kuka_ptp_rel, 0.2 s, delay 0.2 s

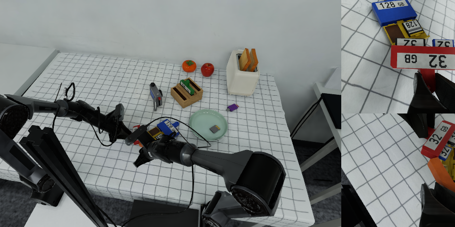R joints 61 78 -39 -12 22 17, 167 -26 98, 32 43 -85, 82 -56 3, 11. L joints -16 96 -40 -72 44 107, 249 72 60, 6 -70 -71, -93 -30 22, 20. Camera -158 -172 766, 61 9 -78, 16 -99 1

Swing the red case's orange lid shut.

R: PTP_REL {A1 -8.85, A2 2.10, A3 -1.64, A4 16.22, A5 5.15, A6 -25.08}
R: GRIP(0.0)
L: PTP_REL {A1 0.06, A2 0.06, A3 -0.05, A4 0.04, A5 0.05, A6 0.08}
L: GRIP(0.0)
